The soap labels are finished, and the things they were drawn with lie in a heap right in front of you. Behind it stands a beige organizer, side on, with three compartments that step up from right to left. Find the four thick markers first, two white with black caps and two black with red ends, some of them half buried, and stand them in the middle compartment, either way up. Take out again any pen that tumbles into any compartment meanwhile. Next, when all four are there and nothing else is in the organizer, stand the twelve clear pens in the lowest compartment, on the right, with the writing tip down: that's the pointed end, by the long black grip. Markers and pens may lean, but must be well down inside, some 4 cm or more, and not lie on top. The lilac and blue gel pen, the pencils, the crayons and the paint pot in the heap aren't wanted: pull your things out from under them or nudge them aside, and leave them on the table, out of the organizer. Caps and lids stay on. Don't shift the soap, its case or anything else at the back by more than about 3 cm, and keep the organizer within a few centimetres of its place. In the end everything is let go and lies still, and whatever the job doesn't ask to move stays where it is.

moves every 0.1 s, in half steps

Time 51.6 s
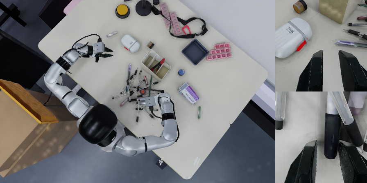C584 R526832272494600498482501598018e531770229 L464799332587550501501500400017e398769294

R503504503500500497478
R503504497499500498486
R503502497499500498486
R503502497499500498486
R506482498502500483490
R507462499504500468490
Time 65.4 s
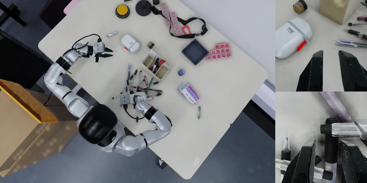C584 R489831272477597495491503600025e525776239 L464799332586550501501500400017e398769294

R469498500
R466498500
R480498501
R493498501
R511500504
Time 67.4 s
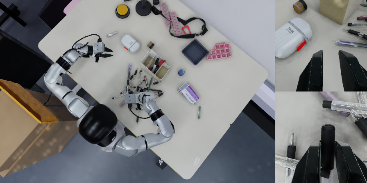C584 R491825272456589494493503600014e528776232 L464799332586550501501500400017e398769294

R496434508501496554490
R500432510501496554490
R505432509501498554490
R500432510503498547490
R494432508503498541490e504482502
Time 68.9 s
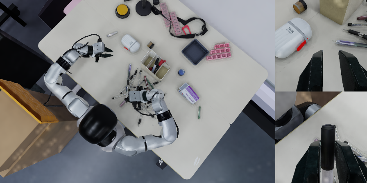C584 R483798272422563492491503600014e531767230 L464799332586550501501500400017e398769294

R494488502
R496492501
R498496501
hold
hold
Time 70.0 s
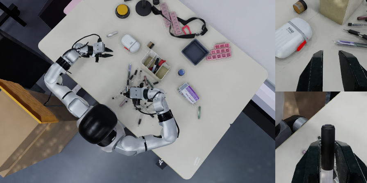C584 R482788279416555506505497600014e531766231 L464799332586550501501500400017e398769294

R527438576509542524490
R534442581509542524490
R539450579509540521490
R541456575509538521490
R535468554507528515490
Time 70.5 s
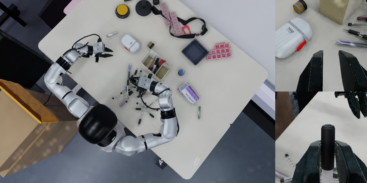C584 R489777295415539534534493594014e530765234 L464799332586550501501500400017e398769294

R538470555506528516490
R541470559507530518490
R536476550507526515490
R541476549508528516490
R547474554511532517490
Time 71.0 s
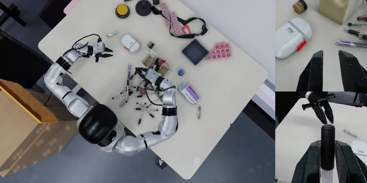C584 R496772307420527553553494584014e529766237 L464799332586550501501500400017e398769294

R537482542509526514490
R540486539507528515490
R543484542507532518490
R551484546511538522490
R556486542511538522490
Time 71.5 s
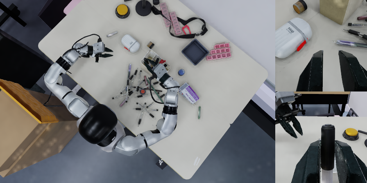C584 R506769317433513573573498568014e527769238 L464799332586550501501500400017e398769294

R554488533512538521490
R551490528512540521490
R545494517512538521490
R536492512514536523490
R531500506514534520490
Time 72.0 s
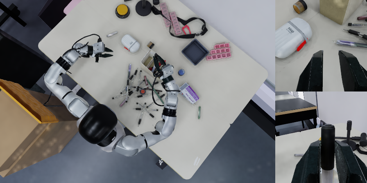C584 R518770322457498590590508543014e527775235 L464799332586550501501500400017e398769294

R527508501513532518490
R513518497509518508490
R502524496507506502490
R496536495e486532496
R495554494
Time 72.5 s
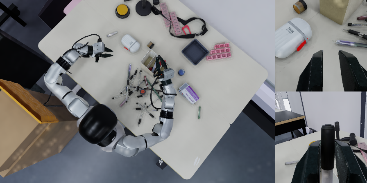C584 R520777322469491595594514532014e525783233 L464799332586550501501500400017e398769294

R498566491
R500566490502500493490
R496564493501498494490
R493544495499498493490
R493538495499498493490
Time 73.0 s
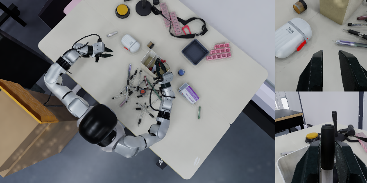C584 R522789320470490595594514531014e521789232 L464799332586550501501500400017e398769294

R491538495499496493490
R489540496499496496490
R489536496496496495490
R491532495496496495490
R491534495496496495490
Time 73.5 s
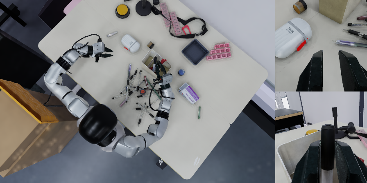C584 R521794319470489595594513532014e519791232 L464799332586550501501500400017e398769294

R489532496496498495490
R489530496496498495490
R489528496496496495490
R489528496496496495490
R489526496493496495490
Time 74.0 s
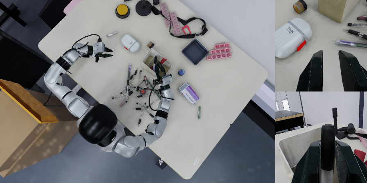C584 R521795319470486594594512532014e518792233 L464799332586550501501500400017e398769294

R490526498492496496490
R487526497490496498490
R490526498490496498490
R487526497490496498490
R490526498490496498490
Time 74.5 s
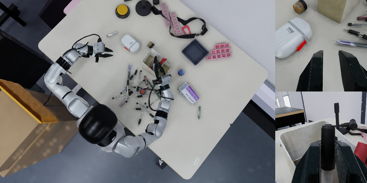C584 R520799319468491594594513532014e518792233 L464799332586550501501500400017e398769294

R495510497
R497488503
R497486503
R497488503
R498490501
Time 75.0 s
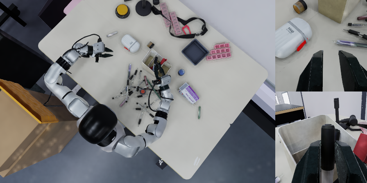C584 R520800318468492594594512533014e518792233 L464799332586550501501500400017e398769294

R498494501
hold
hold
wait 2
R500500500500500500514
R500500500500500500508
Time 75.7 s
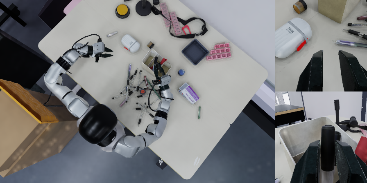C584 R520799319468491594594512533019e518792233 L464799332586550501501500400017e398769294

R500500500500500500505
hold
hold
hold
R510492474
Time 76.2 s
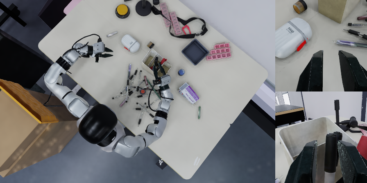C584 R520799318468492594594511533022e518792232 L464799332586550501501500400017e398769294

R519484448
R514480439502494496500
R505478446504488492500
R498486457503480482500
R491494464504474476500
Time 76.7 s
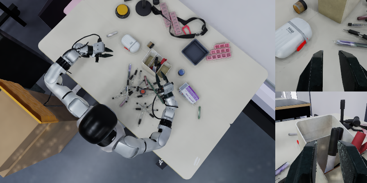C584 R522796307459494591591503541022e522790223 L464799332586550501501500400017e398769294

R489500468504470471500
R490508466502470467500
R491512464500470466500
R491514461500470466500
R490514459502470467500
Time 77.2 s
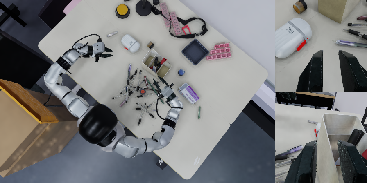C584 R518796299437504578576481562022e525787223 L464799332586550501501500400017e398769294

R490514459500472469500
R490514459502472467500
R491514458500470466500
R491514458500470466500
R491516458500470466500
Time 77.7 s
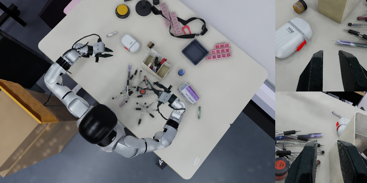C584 R514798290422520560551464578022e526784223 L464799332586550501501500400017e398769294

R490516456502470467500
R490516456502472467500
R490516456502472467500
R486516457502470467500
R487516459502468467500
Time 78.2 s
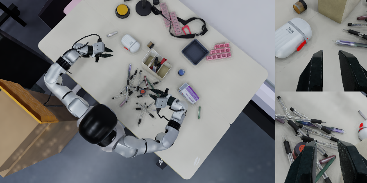C584 R511802281418539541520453586022e528781222 L464799332586550501501500400017e398769294

R488516458502468467500e514472491
R488516458502470467500e514468491
R488518458500470469500
R484518462503470472500
R489518462502470467500
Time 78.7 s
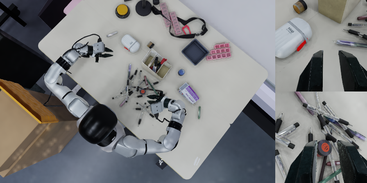C584 R508805273422559521486451586022e530776221 L464799332586550501501500400017e398769294

R491518461502470467500e508468491
R491518464502470467500e509464492
R491520464500470469500
R488524463499470470500
R492520468500470469500
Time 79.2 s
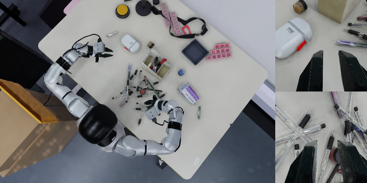C584 R505808265436577504453457577022e532770219 L464799332586550501501500400017e398769294

R494518471503470469500
R495518473503472469500e504472499
R497520474502472467500e504470499
R497522474502472467500
R494524474500472469500
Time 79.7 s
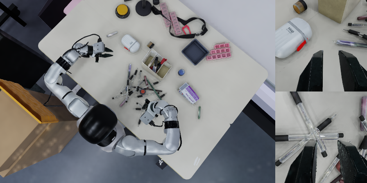C584 R503812259458590493426470561022e532766220 L464799332586550501501500400017e398769294

R497520481502472467500
R501518486500474469500
R502514490501484479500e500482510
R504512492501484479500e500480513
R502516490499482477500
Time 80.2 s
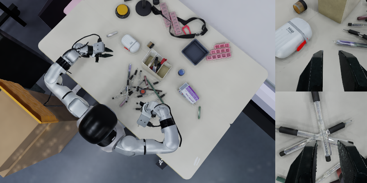C584 R503814256479597489411486544022e532763222 L464799332586550501501500400017e398769294

R500516490499486483500
R503516495501484479500
R505516496501478473500
R504512499501484479500e497488521
R506508498500496490500e498484510
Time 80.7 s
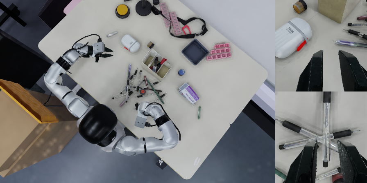C584 R503816256496599488404500528022e532763226 L464799332586550501501500400017e398769294

R506506498
R502506496
hold
hold
hold
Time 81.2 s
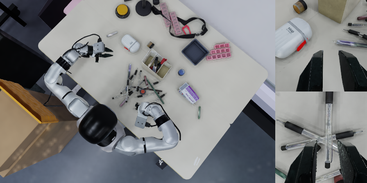C584 R503817255497599487404500529022e532762227 L464799332586550501501500400017e398769294

hold
R500524503
R498548504
R501556504
R504552505
